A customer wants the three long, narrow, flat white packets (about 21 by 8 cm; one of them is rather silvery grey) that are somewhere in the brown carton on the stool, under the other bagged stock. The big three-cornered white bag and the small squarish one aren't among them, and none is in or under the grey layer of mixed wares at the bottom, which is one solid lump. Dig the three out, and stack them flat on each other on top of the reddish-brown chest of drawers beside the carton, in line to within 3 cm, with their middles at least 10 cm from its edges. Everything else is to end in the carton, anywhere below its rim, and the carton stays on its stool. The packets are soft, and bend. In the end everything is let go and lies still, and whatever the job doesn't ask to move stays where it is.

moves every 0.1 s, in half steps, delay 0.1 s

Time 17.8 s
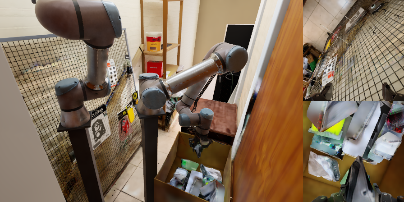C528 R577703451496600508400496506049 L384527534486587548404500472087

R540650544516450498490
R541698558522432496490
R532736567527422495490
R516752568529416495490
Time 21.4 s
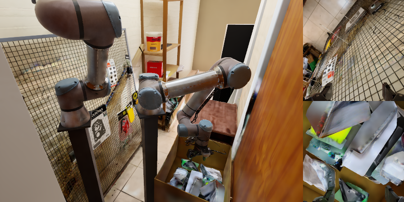C528 R576716440498600506400498491088 L384527534486587548404500472087

R499492492
R500494496
R500496498
hold
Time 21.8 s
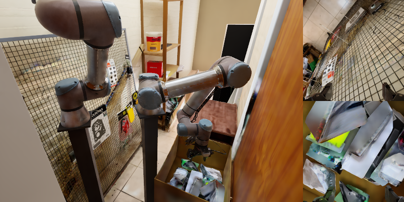C528 R576715439498600505400498493088 L384527534486587548404500472087

hold
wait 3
R499524472498520500500
R487574410494562499500
R467624348490602499500
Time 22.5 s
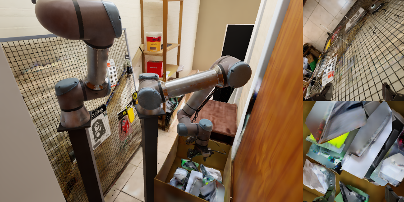C528 R576717437498600505400498497088 L384527534486587548404500472087

R454636335488612499500
R457610365490590499500
R467574410494560499500
R479542452496534500500
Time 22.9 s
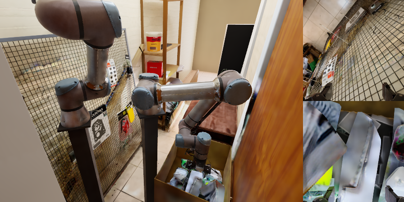C528 R571731419499600501407499538088 L384527534486587548404500472087

R488522477498516500500
R495510489500508500500
R497506494
R498502498
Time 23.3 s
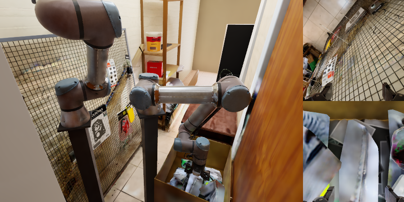C528 R570733416500600500410500544088 L384527534486587548404500472087

hold
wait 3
R502522502
R502566502
R502588502
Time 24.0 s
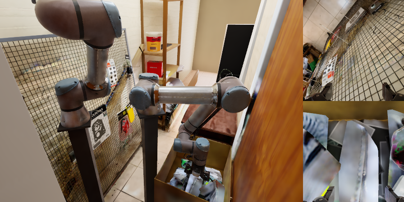C528 R569735416499600500411499545088 L384527534486587548404500472087

R502578502
R502556502
R502532500
R502516500
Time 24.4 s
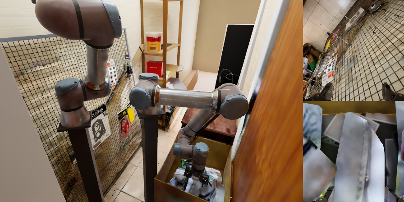C528 R569744417499600501410499544088 L384527534486587548404500472087

R502506500
hold
R500496500
R500494500
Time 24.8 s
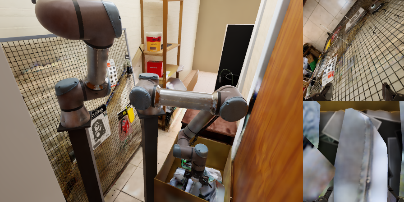C528 R570746417500600500410499544088 L384527534486587548404500472087

R500494500
R498494500
R500496498
hold
hold
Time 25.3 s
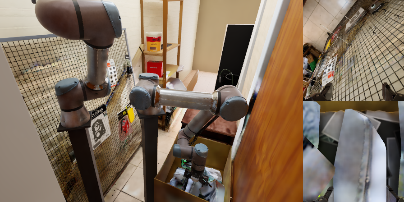C528 R570745417500600500410499544088 L384527534486587548404500472087

hold
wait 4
R500502500500500500460
R500502502500500500460
R500502502500500500460
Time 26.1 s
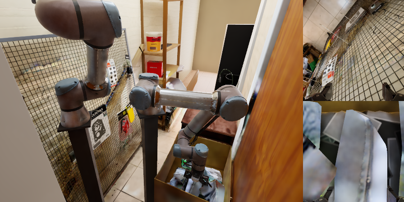C528 R570745416500600500410500544088 L384527534486587548404500472087

hold
R500500502500500500460
R500500502500500500460
R499478510500500500460
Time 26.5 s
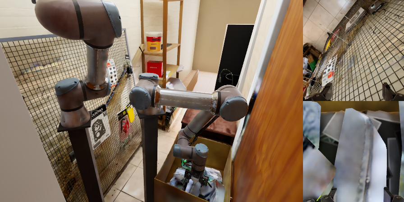C528 R570745417500600500410499544077 L384527534486587548404500472087

R500454518
R501412526
R509376533
R514358542498488500490
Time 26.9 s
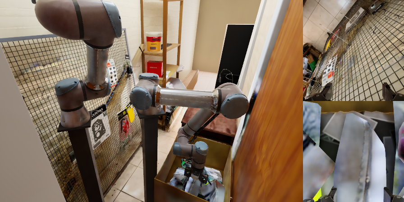C528 R569739419499600500410499544077 L384527534486587548404500472087

R517350550500478500490
R522354560500464500490
R525358569500452500490
R527362575500444500490
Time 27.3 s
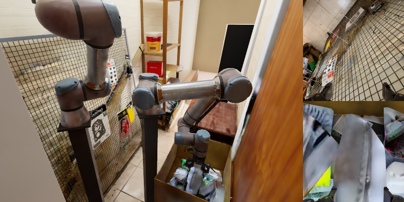C528 R572721425499600500406499535077 L384527534486587548404500472087

R527364579500438500490
R528366581500436498490
R528366583500436500490
R528366583500436500490
